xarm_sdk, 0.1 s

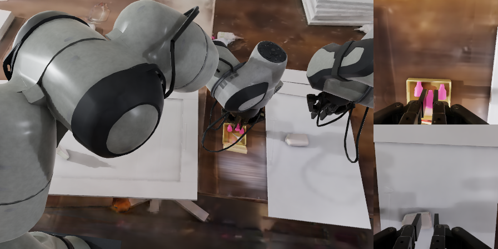R 486 -375 112, 0 0 -100, 1 -100 0, 23. L 460 -143 37, 0 0 -100, 2 -100 0, 13. Camera 2 11 865, 47 1 -88, 11 -99 4
right.set_servo_cartesian([486.4, -374.6, 112.0, -179.9, -0.3, 0.6])
right.set_gripper_position(222)
left.set_servo_cartesian([459.7, -143.2, 36.9, -179.9, -0.1, 0.9])
left.set_gripper_position(128)

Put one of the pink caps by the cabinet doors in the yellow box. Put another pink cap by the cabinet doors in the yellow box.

right.set_servo_cartesian([486.6, -374.6, 112.1, -180.0, -0.4, 0.6])
right.set_gripper_position(224)
left.set_servo_cartesian([460.3, -141.2, 32.1, -179.9, -0.1, 0.8])
left.set_gripper_position(1)
